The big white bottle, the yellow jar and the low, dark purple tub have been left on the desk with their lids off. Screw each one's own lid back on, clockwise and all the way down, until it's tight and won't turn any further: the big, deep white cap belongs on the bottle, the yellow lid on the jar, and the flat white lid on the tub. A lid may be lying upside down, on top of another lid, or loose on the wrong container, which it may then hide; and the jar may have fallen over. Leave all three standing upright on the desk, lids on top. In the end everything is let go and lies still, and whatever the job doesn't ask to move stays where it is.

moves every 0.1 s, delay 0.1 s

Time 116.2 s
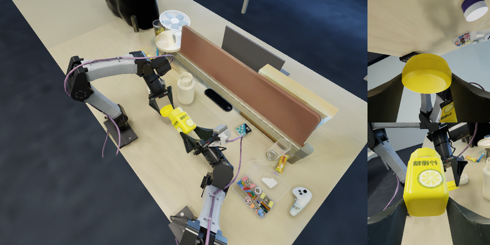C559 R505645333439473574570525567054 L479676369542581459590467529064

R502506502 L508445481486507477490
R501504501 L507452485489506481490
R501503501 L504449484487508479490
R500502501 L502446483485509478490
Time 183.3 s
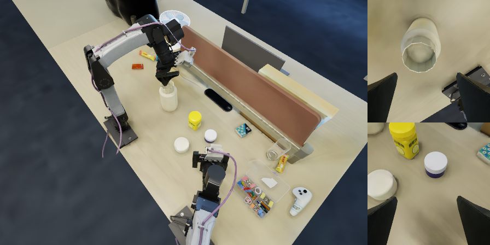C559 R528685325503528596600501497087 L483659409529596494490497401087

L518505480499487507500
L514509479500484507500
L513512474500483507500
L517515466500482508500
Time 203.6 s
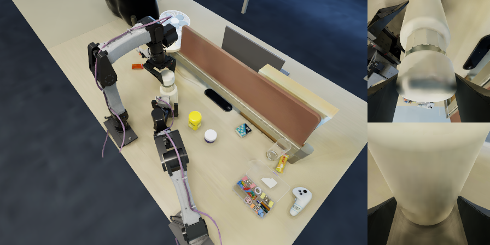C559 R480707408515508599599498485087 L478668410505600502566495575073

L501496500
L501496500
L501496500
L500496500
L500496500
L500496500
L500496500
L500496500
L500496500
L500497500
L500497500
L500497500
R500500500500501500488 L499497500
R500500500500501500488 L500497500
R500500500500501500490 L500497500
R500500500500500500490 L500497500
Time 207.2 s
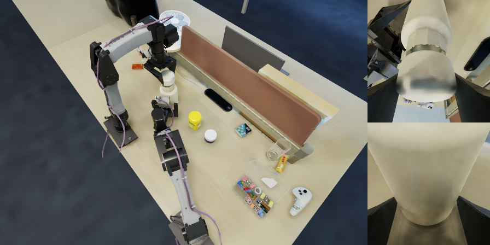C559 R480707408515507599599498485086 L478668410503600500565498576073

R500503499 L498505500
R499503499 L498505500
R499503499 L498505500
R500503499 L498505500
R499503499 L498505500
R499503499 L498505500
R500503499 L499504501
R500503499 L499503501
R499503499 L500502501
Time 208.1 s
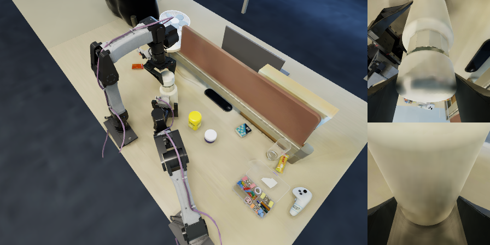C559 R480707408515507599599498485086 L477669410502600499565500576073

R500503499
R500503499
R500503499
R499503499
R499503499
R499503499
R500503499
R500503499
R499503499 L500503500
R500503499 L501506500
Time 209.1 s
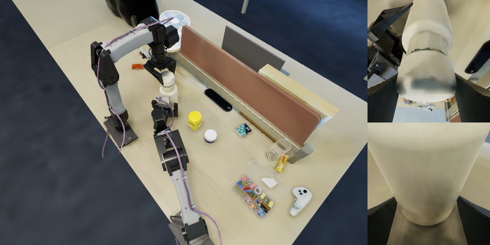C559 R480707408515507599599498485086 L477669410501600499565500576073

R499503499 L500505499
R500503499 L500505499
R500503499 L500506499
R499503499 L499507500
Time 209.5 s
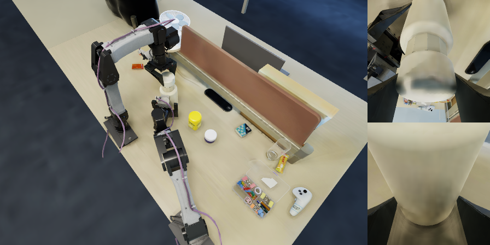C559 R480707408515507599599498485086 L478671410501600499565500576073

R500503499 L500506501
R499503499 L500506501
R499503499 L500506501
R499503499 L500506501
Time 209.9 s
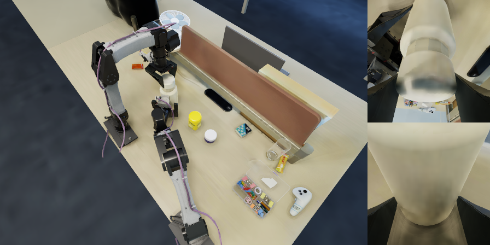C559 R480707408515507599599498485086 L478675410500600498566502575073

R500503499 L500505501
R500503499 L500503501
R500503499 L500503501
R499503499 L500503501
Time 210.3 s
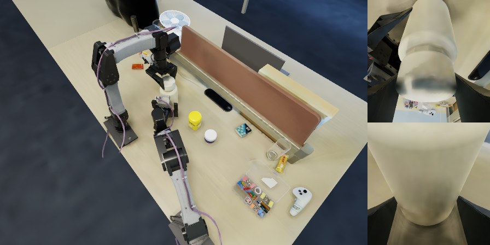C559 R480707408515507599599498485086 L478678410499600498566502575073

R499503499 L499503500
R499503498 L499504500
R499503498 L499506500
R499503498 L500500500
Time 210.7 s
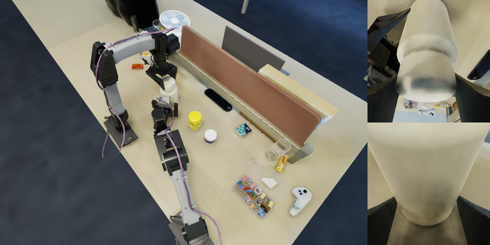C559 R480707408515507599599498485086 L478679410501600499566500575073

R499503499 L500500500500500500490
R499503498
R499503498
R500503499 L500503500
R499503498 L500506500500500501490
R499503498 L500507500
R500503499 L499509500
R499503499 L500509500500506501490
R499503499 L500509500500512502490
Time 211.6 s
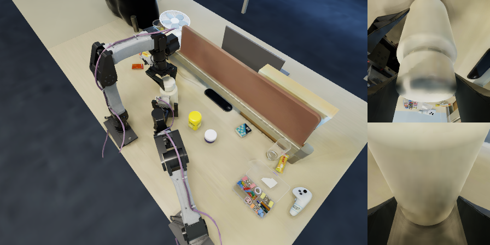C559 R480707408515507599599498485086 L478679410502600500566499575073

R499503498 L500509500500517502490
R499503499 L500509501500521502490
R499503499 L500509501499523502490
R499503499 L501509501499524503490
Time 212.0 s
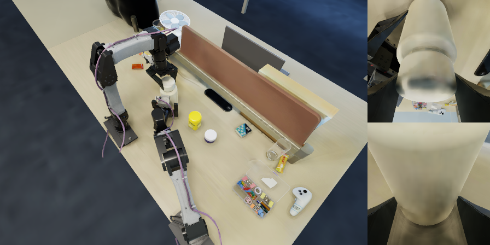C559 R480707408515507599599498485086 L477679410503600500576498565073

R499503499 L501508501499523502490
R499503499 L501506501500521502490
R500503499 L501505501500521502490
R500503499 L501503502500521501490
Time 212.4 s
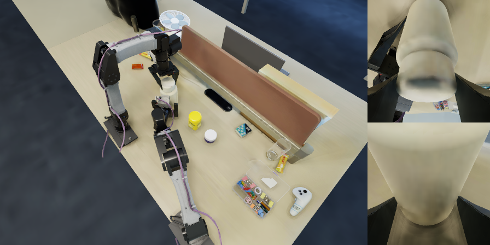C559 R480707408515507599599498485086 L477680411502600499588499547073

R500502499 L502503501500522501490
R500503499 L502503501500524501490
R500503499 L502503501500524501490
R500503499 L502503501500524501490
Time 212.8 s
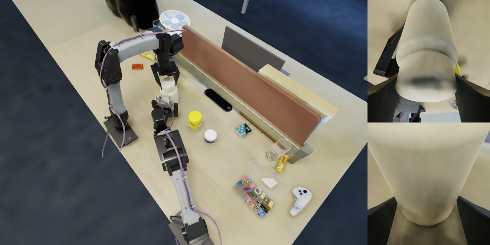C559 R480707408515507599599498485086 L476680411501600498595499530073

R500503499 L502503501500524501490
R500503499 L502503501500525501490
R499503499 L502503501500525500490
R500503499 L502503501500525500490
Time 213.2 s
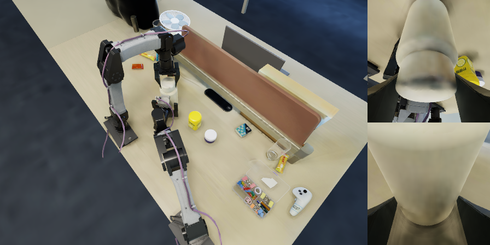C559 R480707408515507599599498485086 L476680412501600498600499510073

R500503499 L502503501500518500490
R499502499 L502503501500512501490
R499502499 L502503501500508501490
R500503499 L502503501500506501490
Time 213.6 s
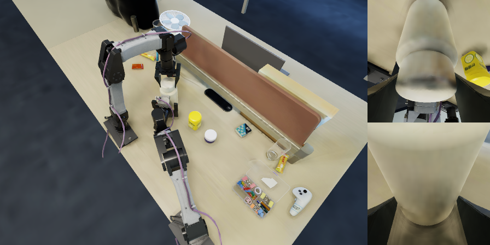C559 R480707408515507599599498485086 L476680413501600498600499495073

R500502499 L502503501500504501490
R500502499 L502503501500504501490
R500503499 L502503501500503501490
R499503499 L502503501500503501490
R499502499 L502503501500503501490
R500502499 L502503501500503501490
R500502499 L502503501500503501490
R500502499 L502503501500503501490
R500503499 L502503501499503501490
R500502499 L502503501500503501490
R500503499 L502503501500503501490
R500502499 L502503501500503501490
R499503499 L502503501500503501490
R500502499 L502503501500503501490
R500502499 L502503501500503501490
R500502499 L502503501500503501490
R499502499 L502503501500503501490
R500502499 L502503501500503501490
R500502499 L502503501500503501490
R500502499 L502503501500503501490
R500502499 L502503501500503501490
R500502499 L502503501500507501490
R500502499 L502503501500511501490
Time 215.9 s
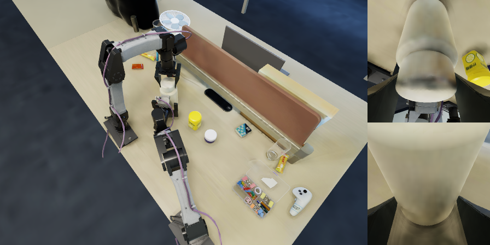C559 R480707408515507599599498485086 L476680413501600498600499494073

R499502499 L502503501500515501490
R500502499 L502503501499516501490
R500502499 L502503501499517501490
R500502499 L503503501499517501490
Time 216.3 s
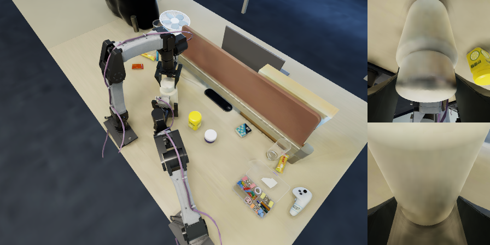C559 R480707408515507599599498485086 L476680413501600498599499483073

R500502499 L500500500500500500490
R500502499 L500500500500500500490
R500502499
R500502499
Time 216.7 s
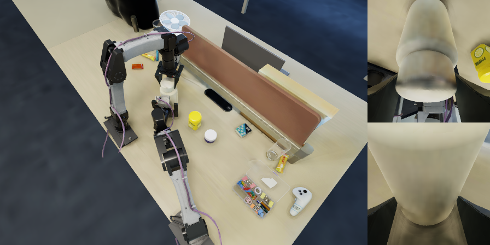C559 R480707408515507599599498485086 L476680414500600498597499477073

R500502499 L500500500500503500490
R500502499 L500500500500508500490
R500502499 L501500500500512500490
R500502499 L501500500500515500490
R500502499 L501500500500517500490
R500502499 L501500500500518500490
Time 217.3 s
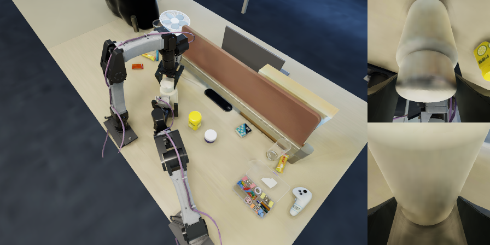C559 R480707408515507599599498485086 L476680414501600498595499470073

R500502499 L501500500500514501490
R500502499 L501500500499510501490
R500502499 L501500500499506501490
R500502499 L501500500499504500490
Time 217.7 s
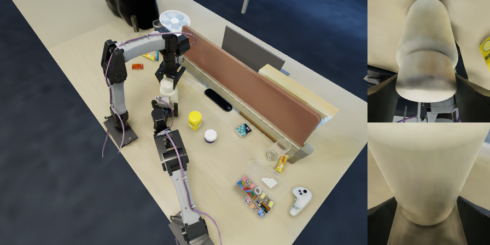C559 R480707408515507599599498485086 L476680414500600498592499460073

R500502499 L501500500499504500490
R500502499 L501500500500504500490
R500502499 L501500500499503500490
R500502499 L501500500499503500490
L502500500500508500490
R500502499 L502500500500512500490
R500502499 L502500500499516500490
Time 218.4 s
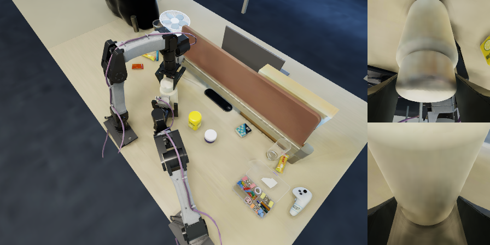C559 R480707408515507599599498485086 L476680414500600498591499458073

R500502499 L502500500499518500490
L503500500499518500490
R500502499 L503500500499519500490
R500502499 L503500500500519500490
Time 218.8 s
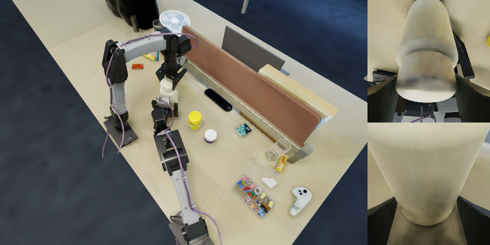C559 R480707408515507599599498485086 L476681415500600498584499446073

R501502499 L503500500500519500490
L503500500499519500490
R500502499 L503500500499519500490
R500502499 L503500500499519500490
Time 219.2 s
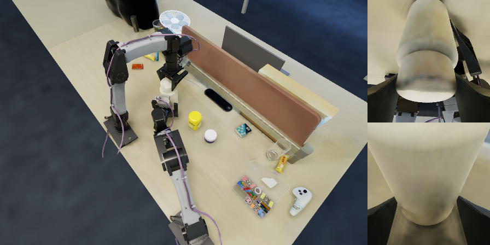C559 R480707408515507599599498485086 L477681415499600498574499433073

L503500499499519500490
L503500499499518500490
R500502499 L503500499499518500490
L503500499499518500490
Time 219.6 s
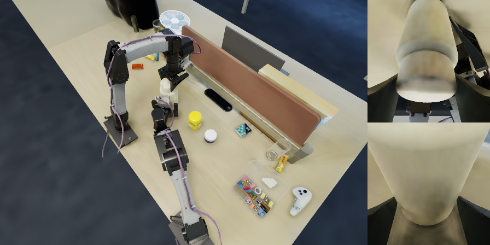C559 R480707408515507599599498485086 L477681416499600498563499422073

L503500499499518499490
L503500499499518499490
R501502499 L502500499499518499490
R501502499 L502500499499519500490
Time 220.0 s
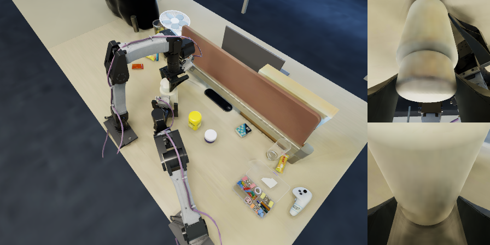C559 R480707408515507599599498485086 L478681416498600498551499414073

R501502499 L502500498499520500490
L500500500500500500490
L500500500500500500490
R500502499
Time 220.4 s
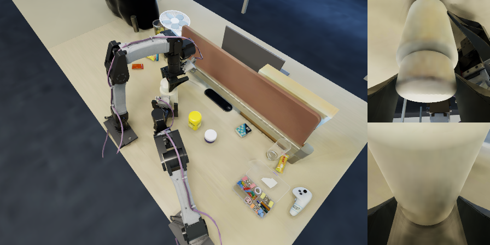C559 R480707408515507599599498485086 L478681417498600498543499410073

hold
R500503499 L500501500500505500490
R501504499 L500501499500511500490
R501504499 L500501499500517500490
R500504499 L500501499500522500490
R500504499 L500501499500520500490
R500504499 L500501499500517500490
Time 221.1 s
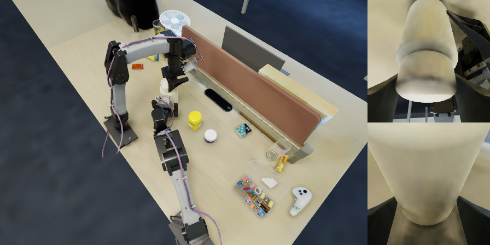C559 R480707408515507599599498485086 L478681417498600498537499407073

R500504499 L500501499499513500490
R500504499 L500501499499511501490
R501504499 L500501499499510500490
R501504499 L500501499500510500490
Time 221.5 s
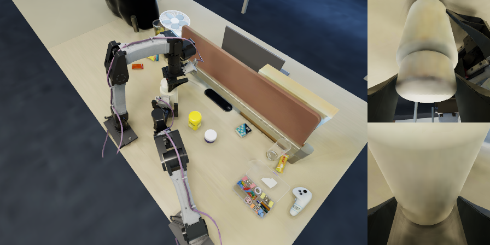C559 R480707408515507599599498485086 L478681417498600498532499405072

R501503499 L500501499499510501490
R501504499 L500501499499510501490
R500503499 L500501499500513500490
R500504499 L500501499500515500490
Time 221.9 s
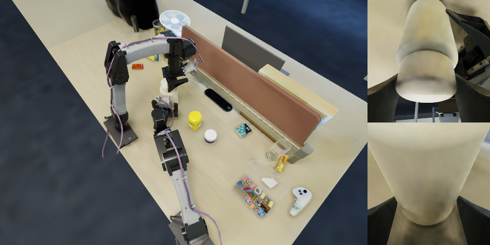C559 R480707408515507599599498485086 L478681417498600498532499405072

R501504499 L500501499499515501490
R501503499 L500501499499513501490
R501504499 L500501499499512501490
R500504499 L500501499499512501490
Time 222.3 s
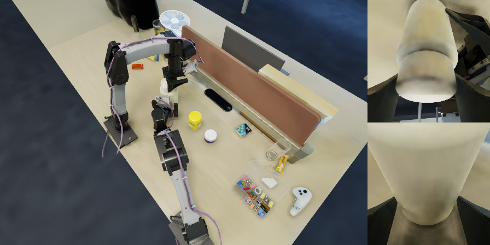C559 R480707408515507599599498485086 L479681417498600499529499404072

R500504499 L500501499499511500490
R500503499 L500501499499511500490
R501504499 L500501499499511501490
R501504499 L500501499499511501490
R501504499500500500514 L500501499499511500490
R500504499 L500501499499511500490
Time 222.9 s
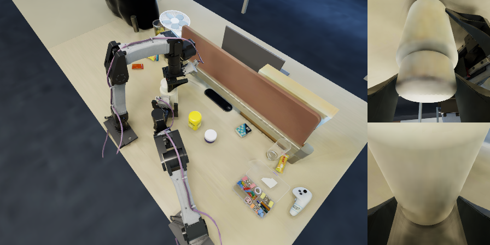C559 R480707408515507599599498485086 L479681417498600499528499404072

R500504499 L500501499499511501490
R499493503 L499501499499507501490
R498480506504500501500 L499501499499505501490
R498480506504500501500 L499501499499503500490
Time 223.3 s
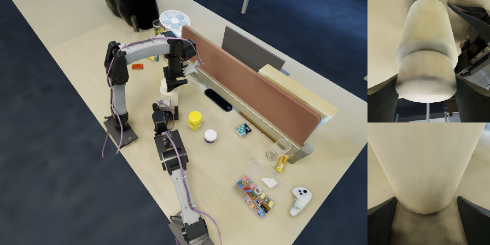C559 R481713406515511598599497485087 L479681417498600499521499402072

R499480506504500501500 L499501498499502500516
R499480506504500500500 L499501498499502501516
R498480506504500500500 L499501498499502501514
R498480506504500501500
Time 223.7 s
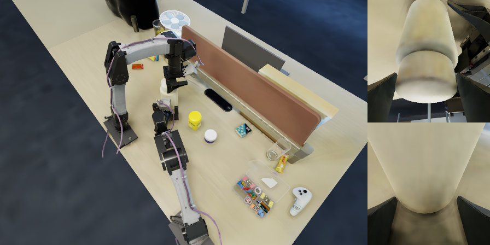C559 R481713406515511598599497485087 L479681417498600499520499402086

R498480506504500501500
R498480506504500501500
R498480506504500500500
R498476502504500500500 L500494499
R497473498504500501500 L500489499
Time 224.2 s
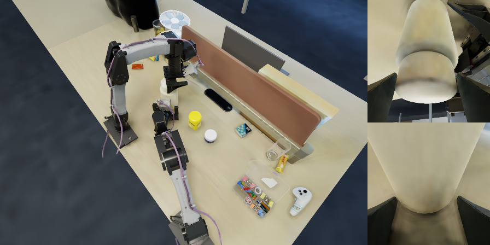C559 R481713406515511598599497485087 L479681417497600498519499402087

R496466490504500501500 L503479500
R496459483504501500500 L506470502502500496500
R496450480504500500500 L507465503504500493500
R496441480504499501500 L507465503505500490500
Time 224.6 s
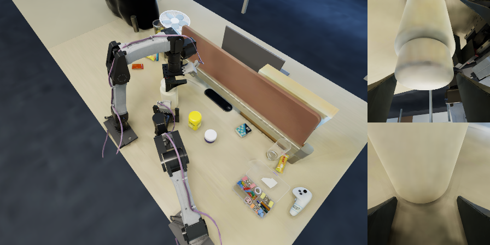C559 R481713401515514598599496485087 L478675416495600497518498402087

R500432479504499502500 L506472501507500488500
R502424480506499504500 L504476499508500486500
R499425491510499505500 L501479498507500488500
R497426494511498506500 L497482496506499490500
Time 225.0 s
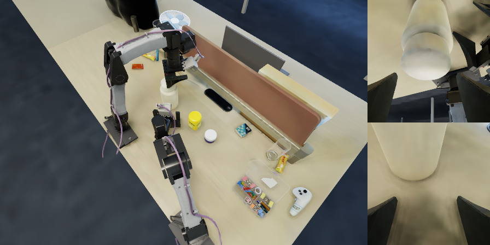C559 R484709391515522596599492487087 L480670417503600502518501402087

R496437496510498506500 L498488497504499492500
R496446498511499505500 L492487494503499494500
R494448503514500505500 L486484492503498495500
R493451504514501504500 L484482491503498495500
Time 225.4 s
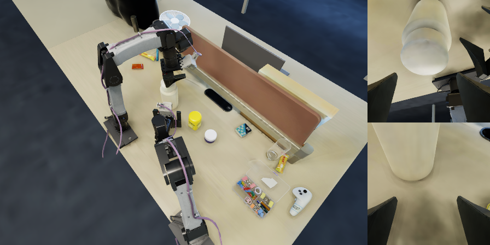C559 R485704388514522597599493487087 L479667416508600505517503402087

R493452504514501503500 L485483491503498496500
R494453504513501503500 L489487494502499497500
R495457507512501503500 L491490495502499497500
R495460510511502502500 L491491495501498498500
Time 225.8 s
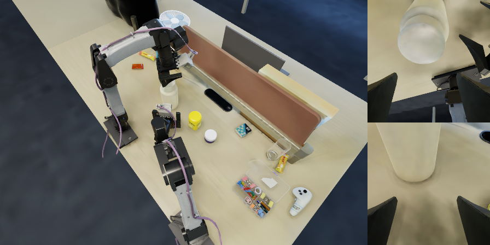C559 R484703387514519597599495487087 L475664414510599506517504402087

R494462512512502502500 L489489495502498497500
R493465514512502502500 L490488495502498497500
R492469515511502501500 L490488495502498497500
R492471516510501501500 L491490495502498497500
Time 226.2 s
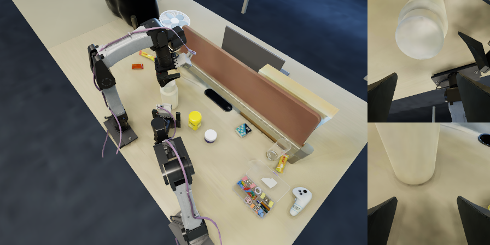C559 R484702387514516598599495486087 L473663413510599506517505402087

R492465515511501502500 L493491497502498497500
R493460515511501503500 L494492497502498497500
R493458515511501503500 L495493498501498498500
R493459514511501503500 L496493498501498498500
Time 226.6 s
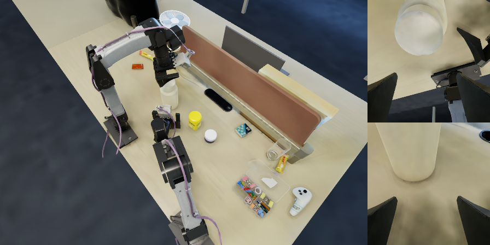C559 R483704388515517597599494486087 L472662412511599507517505402087

R493460514511501503500 L496493498501498497500
R493460514511501503500 L497493499502498497500
R493460514511501503500 L497493499502498497500
R493460513511501503500 L497493499502498497500
R493460513511501503500 L497493499502498497500
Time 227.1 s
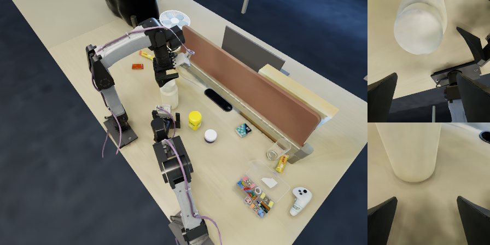C559 R483704388515516598599495486087 L472662412510599507517505402087

R494466511509501502500 L497493499502498497500
R495470509508501501500 L498494498501498497500
R495470509507500502500 L499497499
R495471509507500502500
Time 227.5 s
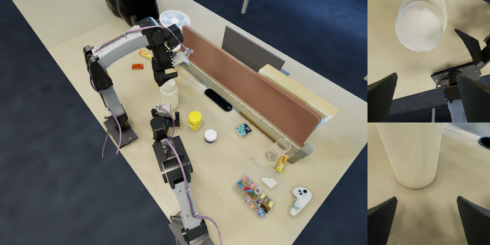C559 R483702389515514598599496485087 L471661412512599508518506402087

R495471509507500502500
R495471508507500502500
R495471508507500502500
R495471509507500502500
R496471509507500502500
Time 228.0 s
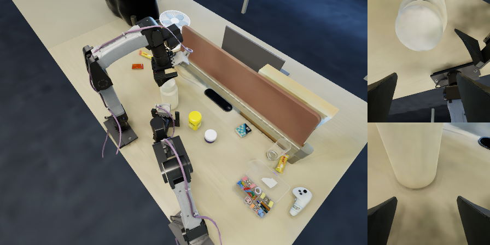C559 R483702389515513598599495485087 L471661412512599508519506402087

R495471508507500502500
R495472508507500502500
R496472508507500502500
R495472508507500502500
R495471508507500502500
R496472508507500502500
R496472509507500502500
R495472508507500502500
R495471508507500502500
R496472509507500502500
R495472509507500502500
R495471509507500502500
R495472508507500502500
R495471509507500502500
R495472509507500502500
R495471508507500502500
R495471508507500502500
R495471508507500502500
R496471509507500502500
R495471509507500502500
R496474507506500502500
R497477506506500501500
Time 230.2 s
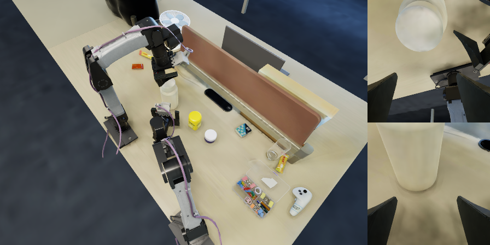C559 R482700390515512598599496485087 L471661412513599508519506402087

R497477505506500501500
R497477505505500501500
R497478505505500501500
R497478505505500502500
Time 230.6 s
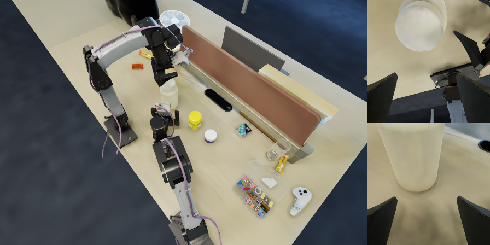C559 R482700390515512598599496485087 L471661412513599508519506402087

R497478505505500502500
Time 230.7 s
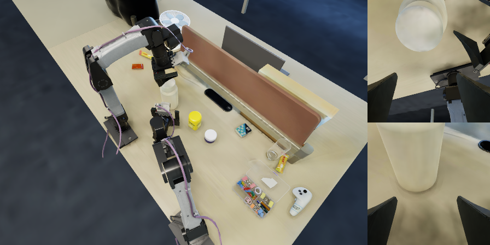C559 R482700390515512598599496485087 L471661412513599508519506402087

done
